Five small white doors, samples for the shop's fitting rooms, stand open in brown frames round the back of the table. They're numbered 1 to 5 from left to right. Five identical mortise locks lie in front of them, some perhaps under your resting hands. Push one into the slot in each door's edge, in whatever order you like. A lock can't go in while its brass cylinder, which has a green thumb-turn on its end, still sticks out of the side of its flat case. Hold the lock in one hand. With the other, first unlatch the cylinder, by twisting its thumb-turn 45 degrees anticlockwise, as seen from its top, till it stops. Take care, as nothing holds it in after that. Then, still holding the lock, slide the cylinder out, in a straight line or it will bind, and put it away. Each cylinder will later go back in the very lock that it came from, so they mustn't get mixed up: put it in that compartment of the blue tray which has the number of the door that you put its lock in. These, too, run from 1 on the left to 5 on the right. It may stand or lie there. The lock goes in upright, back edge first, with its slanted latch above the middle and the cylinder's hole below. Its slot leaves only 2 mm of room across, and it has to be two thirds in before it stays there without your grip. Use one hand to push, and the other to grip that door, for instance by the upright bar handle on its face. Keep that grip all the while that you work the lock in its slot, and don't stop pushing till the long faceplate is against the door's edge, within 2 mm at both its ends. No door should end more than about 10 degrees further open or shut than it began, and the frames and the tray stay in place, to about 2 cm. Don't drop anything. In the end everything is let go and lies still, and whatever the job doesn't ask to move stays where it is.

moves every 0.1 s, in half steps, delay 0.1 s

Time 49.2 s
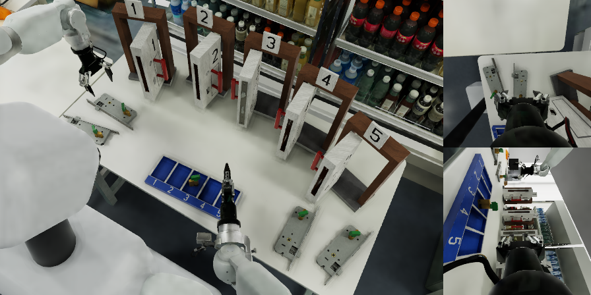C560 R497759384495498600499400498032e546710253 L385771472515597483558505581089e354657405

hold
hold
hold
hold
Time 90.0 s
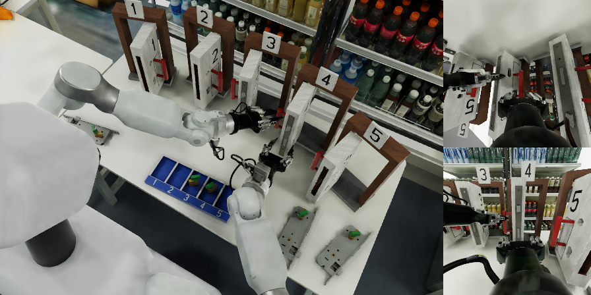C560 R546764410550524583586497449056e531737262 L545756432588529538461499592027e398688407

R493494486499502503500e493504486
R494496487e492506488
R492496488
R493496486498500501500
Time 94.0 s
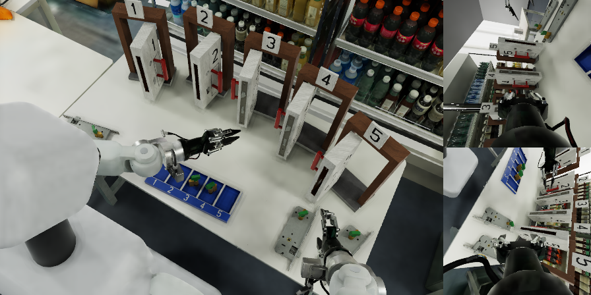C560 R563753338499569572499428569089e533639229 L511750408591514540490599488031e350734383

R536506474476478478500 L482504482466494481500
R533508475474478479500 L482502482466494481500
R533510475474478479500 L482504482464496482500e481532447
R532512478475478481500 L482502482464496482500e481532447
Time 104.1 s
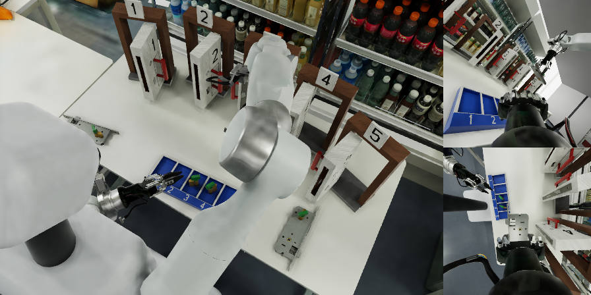C560 R522726391503600493554505584068e511617315 L465761384593495538526435429032e313735330

R456522557512514503490 L519502502486498494500
R474510537508508503490 L513500500491500495500
R471516532510508502490 L513502500491500495500
R465526539512510501490 L516502501487498495500
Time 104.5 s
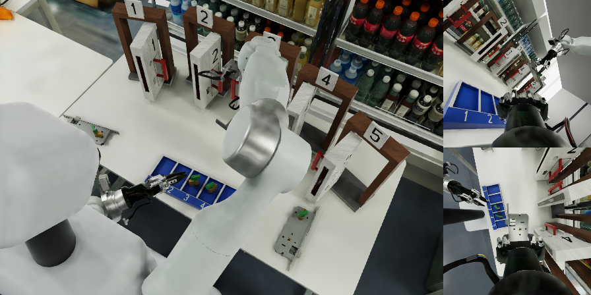C560 R516730399500600499561500579068e512620319 L467761385592495539524429434032e315738329

R449536538511508504490 L521502501484498494500
R467524525508504503490e485500514 L515500499491500495500
R467526514510502502490e486494507 L513498500491500495500
R467534514513504498490 L514502502487498495500
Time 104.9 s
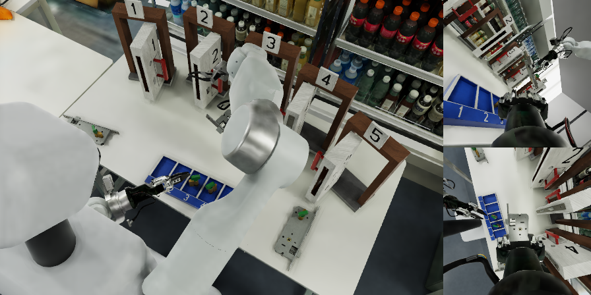C560 R507737405498600506565497576068e512623321 L470762385591496540523423441032e317740327

R454544511512502501490 L519500502486498494500
R464528504507500501490 L513498500491500495500
R468530498509498500490e492496502 L516500501489498496500
R462538499513496500490e492494502 L520500504487496495500
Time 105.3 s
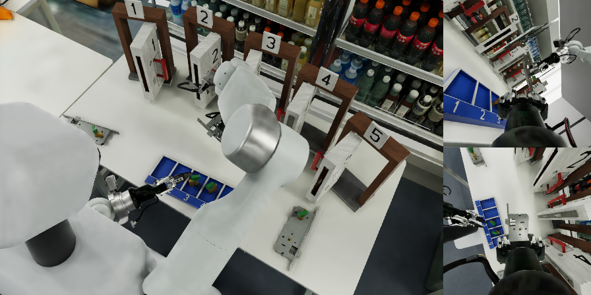C560 R500744407498599514566491575068e513624322 L472763386591497542522417448032e320742326

R455544489511494499490 L523496502487496495500
R469530491506496499490 L517496503490498498500
R472520492506494499490 L516494501492500497500
R477516493510492497490 L517496503492498497500
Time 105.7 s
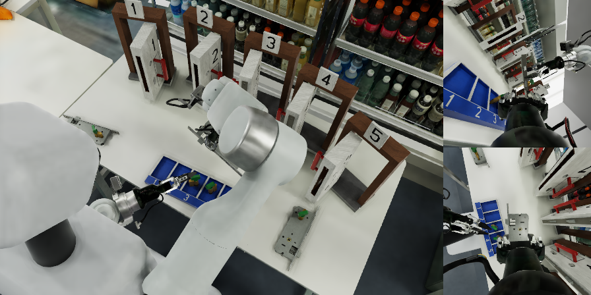C560 R492752405498598520563486576068e512624323 L475763387590499544521413455032e322744325

R472516489509492500490 L515496504492498497500
R478514491506494499490 L513496500495498498500
R485510496504496500490e494496501 L512496501496498497500
R488506499504496500490 L511496499
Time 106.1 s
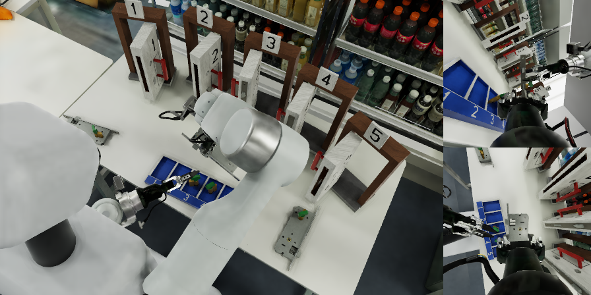C560 R488756403497597524560482578068e513625323 L477763387589500546521411459032e324746324

R495504498 L509498500497500499500
R496502500505498497490 L509498500496500500500
R491502500506496499490 L509496500
R488504499 L509494500496500497500
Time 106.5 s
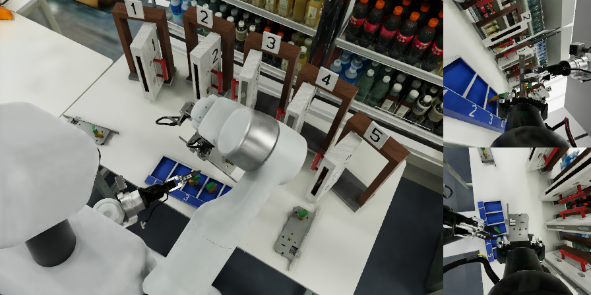C560 R486758402497596526558480579068e512625324 L478764388589501546522410461032e325747324

R495500503 L506496499
R501496506 L506498499
R501494506 L504498500
R501494506 L504498498
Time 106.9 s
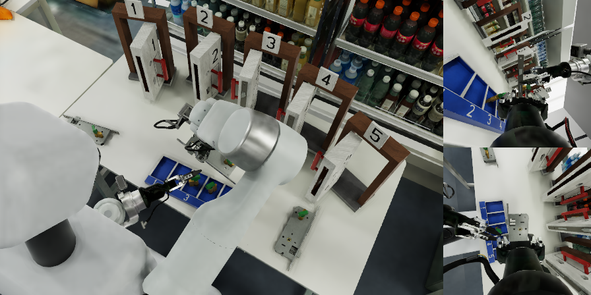C560 R484759401497596527557480580068e512625324 L478763388588501547521410463032e326747324

R501494506
R501494506
R503494505
R502494504
R502496504
hold
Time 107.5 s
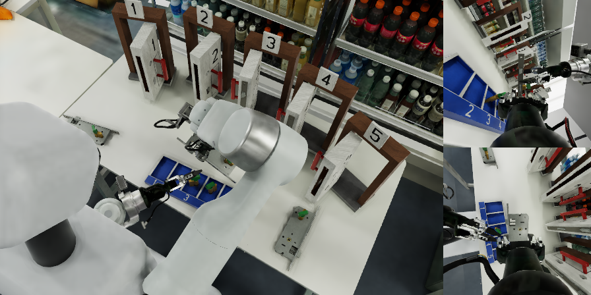C560 R485758401497596528557479579068e513625324 L478763388589501546521410463032e327748324

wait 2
L520502506
L539504512
L531500509
L525502510
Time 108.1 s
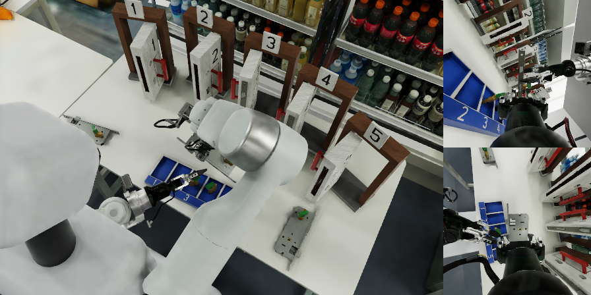C560 R485758402497596528557479579068e512625323 L483763389589501546520409463032e330750324

L527504509
L525502510500500500500
L520500510
L516500510
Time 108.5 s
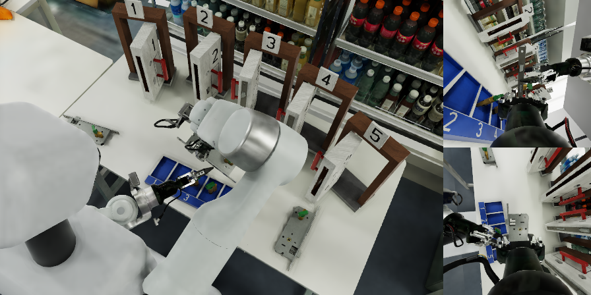C560 R485758402497596528557479579068e512625323 L488764391589501546520409463032e335753326

L515500508
L512502507
L512502506
L512500507
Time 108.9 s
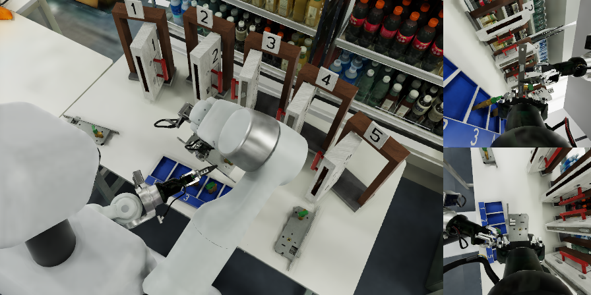C560 R485758402497596528557479579068e512625323 L491764392589501546520409463032e338754327

L512500506
L506500504500500500469
L501502502500500500469
L498502501500500500479
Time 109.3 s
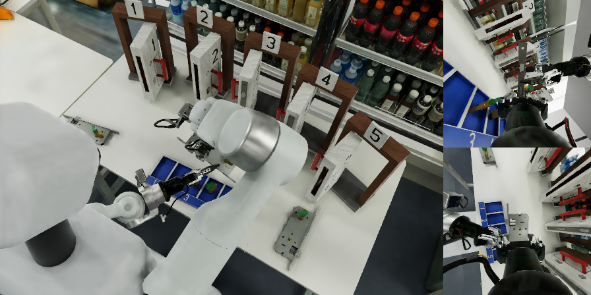C560 R485758402497596528557479579068e512625323 L492764393589501546520409463021e340755327

L498502501500500500481
L498502501500500500481
L498502501500500500481
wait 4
R499500498500500500516
R499500498500500500516
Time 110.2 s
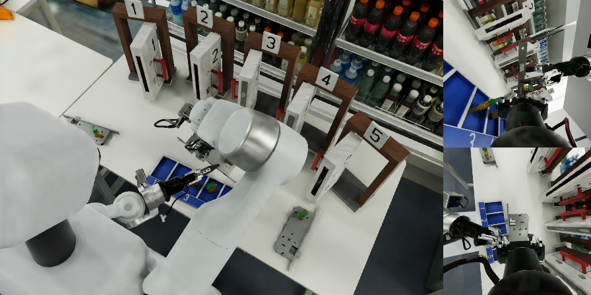C560 R485758402497596528557479579068e512625323 L492764393589501546520409463020e340755327

R499500498500500500515
R500506496499500498505 L504484500
R500506496 L504482500
R497506495 L504484500
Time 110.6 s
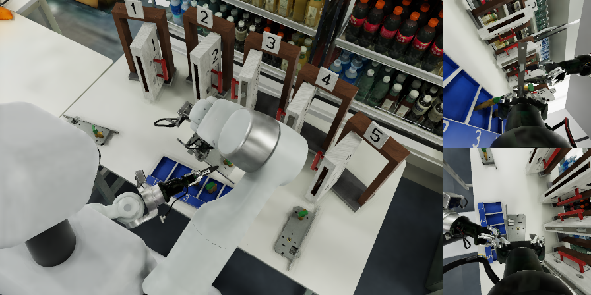C560 R485757402497596529557478579083e512624323 L492766393589503546522409464020e339755327

R497506495 L503488501
R498504496 L503492501
L501496502
hold
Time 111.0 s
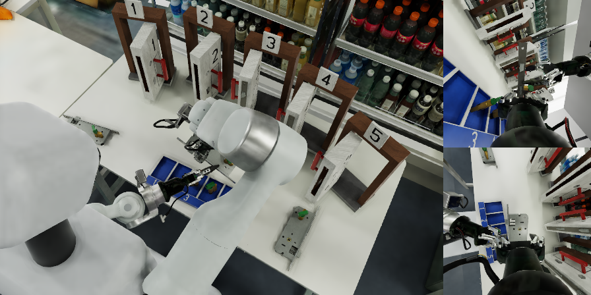C560 R485758402497596528557478579083e512624323 L492764393589502546521409463020e339755327

R502462490
R502424481
R506424486507512510500
R508452489513524518500
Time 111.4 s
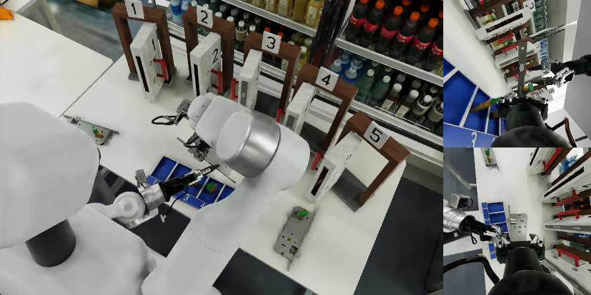C560 R485750399497596528558479578083e513620318 L492764393589501546521409463020e340755327

R516474483512530521460
R517480481512530521460e530490443
R524486480511530523463e526490443
R529490477511528523482
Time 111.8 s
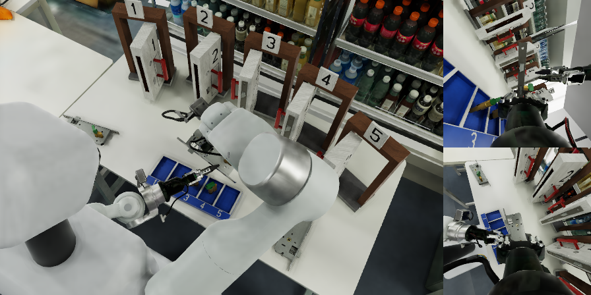C560 R488744396489592538576483562049e521619305 L492764393589501546520409463020e340755327

R533494480509528524492
R527496478508528525500
R529498482508530525500
R529500482509528527500
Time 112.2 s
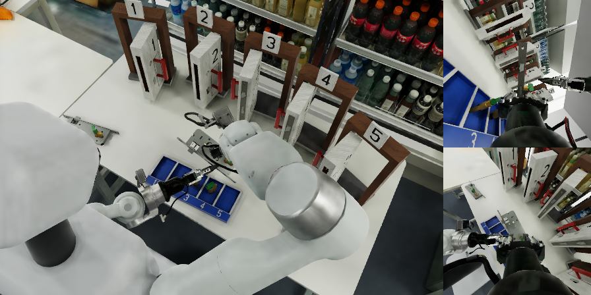C560 R494743392482586547589494544036e530622293 L492764393589501546520409463020e340755327

R530504483509526527500
R530508483507528528500
R524522491503520521500
R519532498502510513500
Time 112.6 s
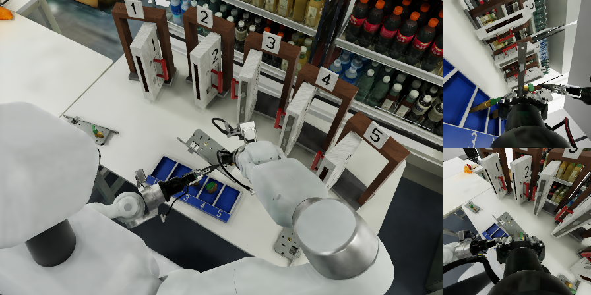C560 R500744389476580556596510527036e538628283 L492764393589501546520409463020e340755327

R513530505502506508500
R512520503501506506500
R505514506
R500512509
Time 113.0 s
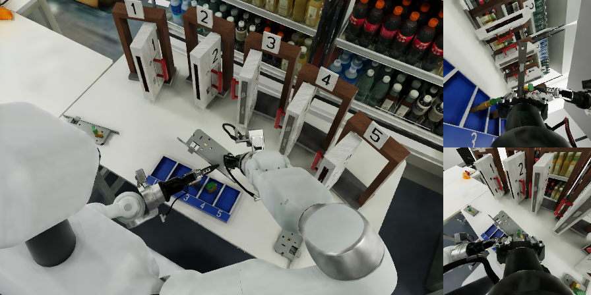C560 R502749389474578557596515523036e541633283 L492764393589501546520409463020e340755327

R496512511
R499510512
R499510512
R498508510
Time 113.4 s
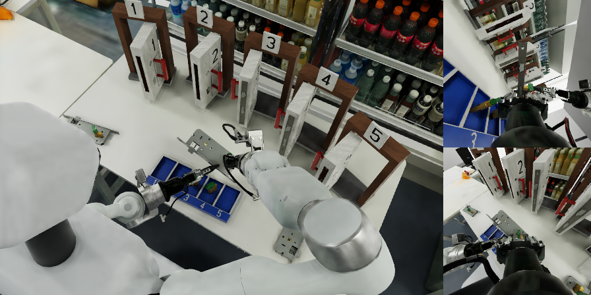C560 R501752390474578557596515523036e541634286 L492764393589501546520409463020e340755327

R499504507502500499488
R503500505502500499488
R502498504500500500491
hold
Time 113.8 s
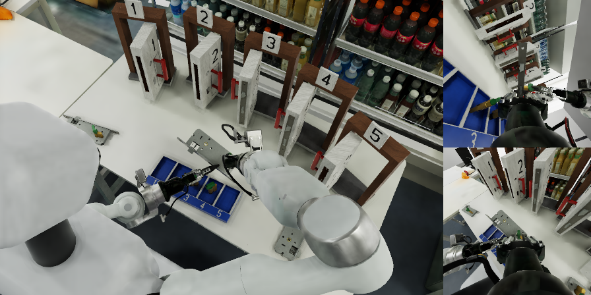C560 R501753391474578557596515523025e541635287 L492764393589501546520409463020e340755327

hold
hold
hold
R501498502500500500476
R500500500500500500476
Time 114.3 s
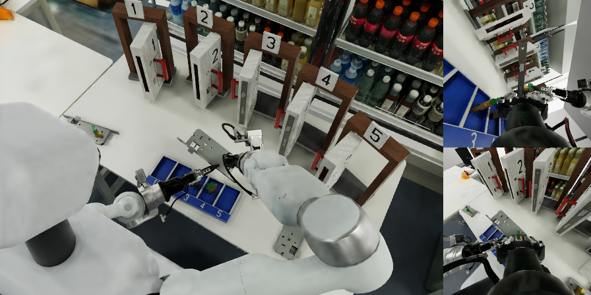C560 R501753392474578557596515523019e541634287 L492764393589501546520409463020e340755327

R500500500500500500486
R500500500500500500492
R500500500500500500492
R500500500500500500492
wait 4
R497500499505486493492
R497500499511472486492
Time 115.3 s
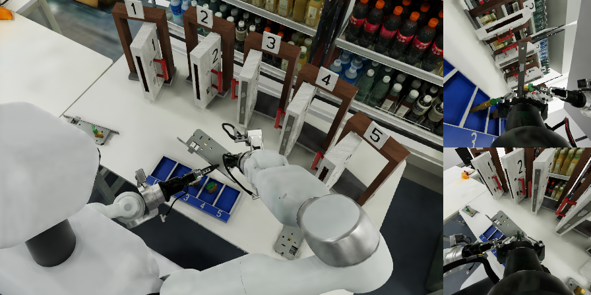C560 R501752392474578557596514525009e541634288 L492764393589501546520409463020e340755327

R498500496511468486492
R500500496511470486492
R501502497514470487492
R501502497514468487492
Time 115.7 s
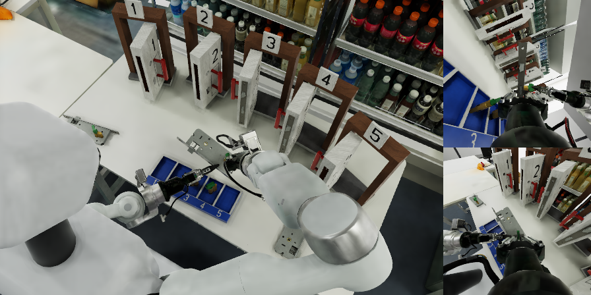C560 R500752391469576557588500547009e541634288 L492764393589501546520409463020e340755327

R501502497512468488492
R503502496511468486492
R504502498509468487492
R504502498509468487492e503506505
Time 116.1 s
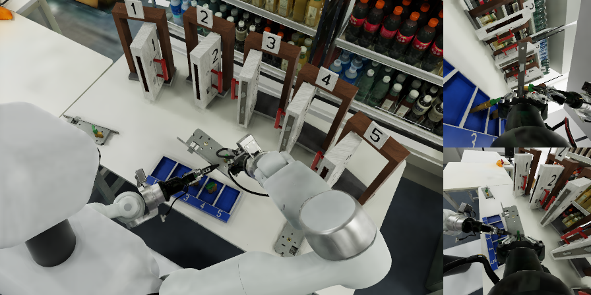C560 R500752391462574556574487567009e540634289 L492764393589501546520409463020e340755327

R503502501509468487492e503508505
R503500501508468489492
R504494500504482494492
R504488500
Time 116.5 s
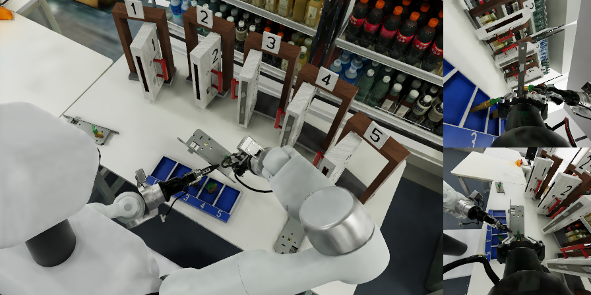C560 R500752390457575551555478580009e540634290 L492764393589501546520409463020e340755327

R505484497
R505488497
R505488497
R505486496
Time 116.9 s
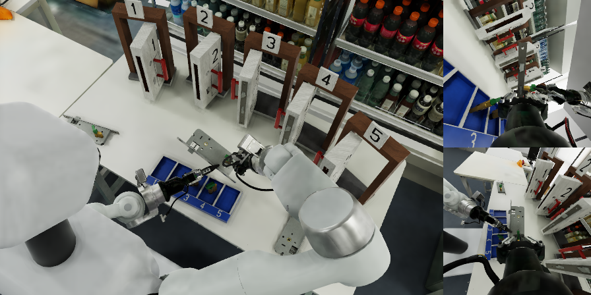C560 R500750390457575550554478581009e540633289 L492764393589501546520409463020e340755327

R505484496
R505488496
R505490496501504502492
R505488496
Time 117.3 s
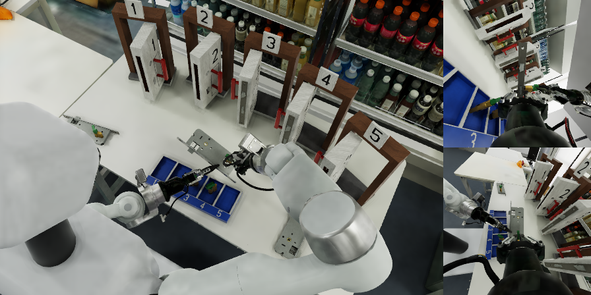C560 R500748389457575550555477581009e539632287 L492764393589501546520409463020e340755327

R505486496
R505488496
R503494496
hold
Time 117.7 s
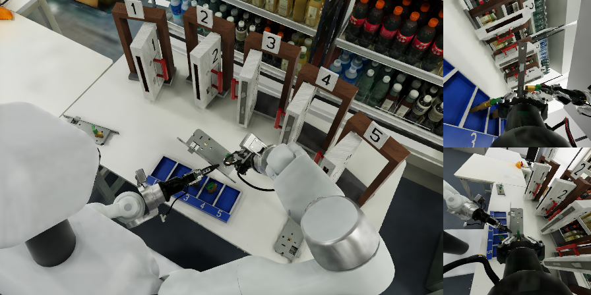C560 R501746388457574551556478580009e539631285 L492764393589501546520409463020e339755328

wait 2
L485498525509496509490
L470496552520490519490
L474488548518492514490
R475506503493506499492 L477484544517494512490
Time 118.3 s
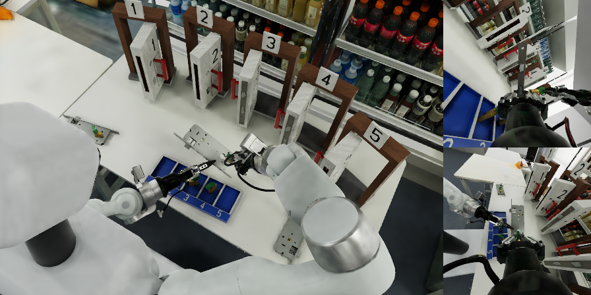C560 R501745388457574551556478580009e539631285 L489764399586505550529414458020e337754330

R450510506486514498492 L470488552519494517490
R445506506490508498492 L471488550516494515490
R444512507490506498492 L472486549516494515490
R439522512488510497492 L470490552520494519490
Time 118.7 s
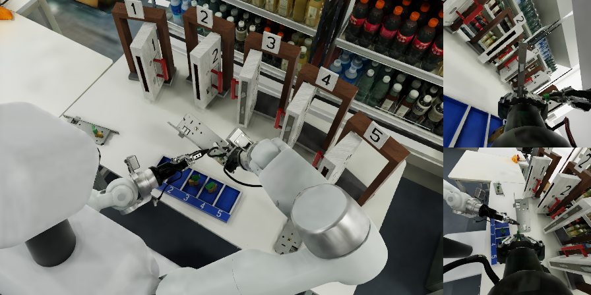C560 R494747389462579549562483576009e536628290 L483763408584508554540423450020e335752334

R436516511490506498492 L471488554519494515490e491492513
R437516508488508499492 L472490553517494516490e493494512
R433516512488510497492 L467496556516492519490
R435514512490506498492e480506550 L468496553515492517490
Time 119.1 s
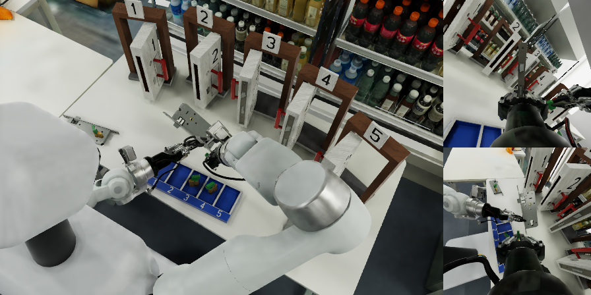C560 R482751392467583544569489572009e532627300 L477762418580512559552436443020e332750338

R436516511488508497492e480510552 L470494552515492517490
R432518511485512496492 L469496555515494522490
R435512512490506498492 L471494551514494520490
R445524511491508495492 L471492554514494520490
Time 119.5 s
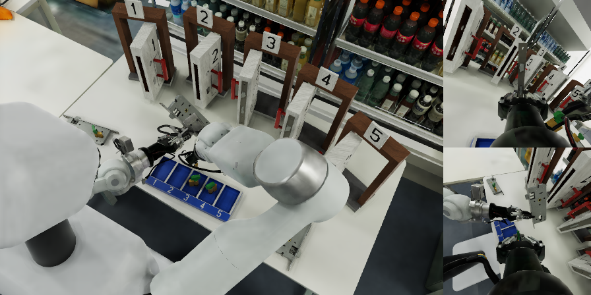C560 R469754393472588538574494567009e526628312 L471762427575517564563450440020e330747343

R448540512488512493492 L471498554514494524490
R451534508489506496492 L474496548514494520490
R466542508491506495492 L475494545514494520490
R478552509490510494492e485544552 L472502547512494525490
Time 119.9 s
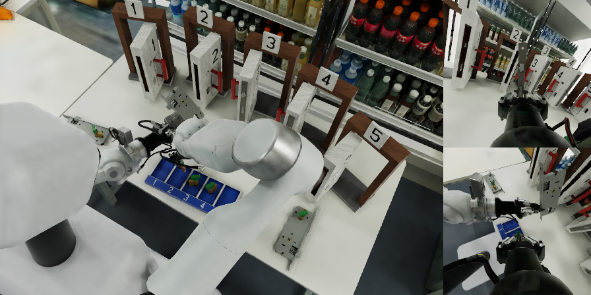C560 R460761395477592533578497562009e519631323 L466762436570522568571466439020e329745348

R475546503491506495492e494546543 L478498542510494520490
R485538505496504497492 L485498538510494520490e510500517
R491536504499502498492 L487504537510496522490
R494534501497502499492 L489500537509496518490
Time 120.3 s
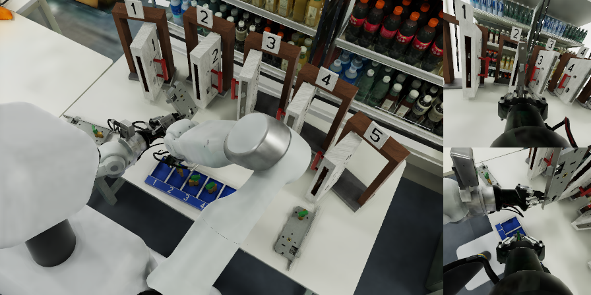C560 R457769395482594529581497559009e517638330 L463763443563529572577482439020e330744352

R499524503e510530511 L489498528506496513490
R500518504e514530506 L495500522505496511490
R497516504 L499504521506496513490
R496514502 L503504521505498511490
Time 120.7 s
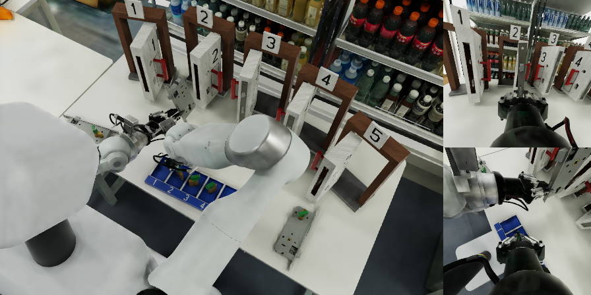C560 R457774395483594528581498558009e518642332 L462763448559532575580492440020e332744356

R498512505 L504504518504498509490
R500514504 L501504520505496511490
R501514502e509522505 L502504519505496511490
R501512502e510520502 L502502514503498507490
